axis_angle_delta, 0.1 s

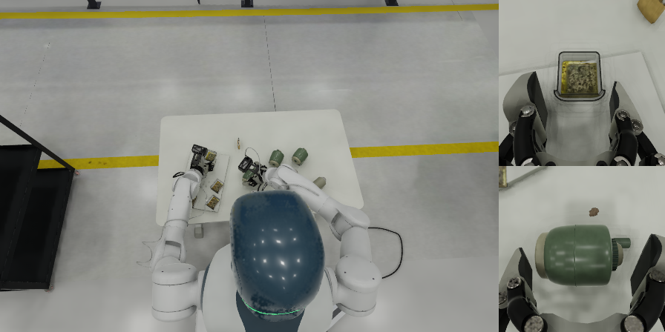R 503 21 54, 37 52 -77, 82 -58 1, 108. L 604 228 37, 81 -31 -50, -36 -93 0, 71. Camera -5 60 1298, 41 -3 -91, -3 -100 2

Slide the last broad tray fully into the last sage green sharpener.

right position: -0.1 0.1 -0.4; rotation: 0.06 0.08 -1.00 0.5; gripper: 6.6
left position: -0.1 -0.2 -0.4; rotation: -0.04 1.00 -0.07 0.5; gripper: 3.5
